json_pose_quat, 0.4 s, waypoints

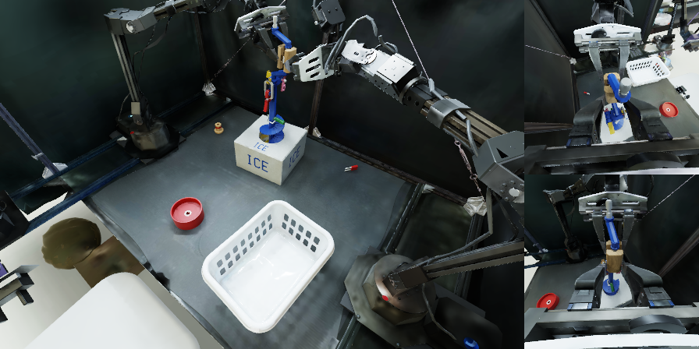R 197 -26 389, 24 93 -27, 97 -25 2, 29. L 209 20 392, -21 -82 -54, -96 27 -2, 29. Camera -345 -354 654, 54 42 -73, 62 -79 0
{"right": {"position": [0.197, -0.026, 0.389], "rotation": [0.363, -0.627, -0.495, -0.481], "gripper": 0.029}, "left": {"position": [0.209, 0.020, 0.392], "rotation": [0.377, 0.525, -0.701, 0.300], "gripper": 0.029}}

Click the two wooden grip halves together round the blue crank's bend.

{"right": {"gripper": 0.000}, "left": {"position": [0.209, 0.017, 0.393], "rotation": [0.377, 0.527, -0.700, 0.301], "gripper": 0.000}}
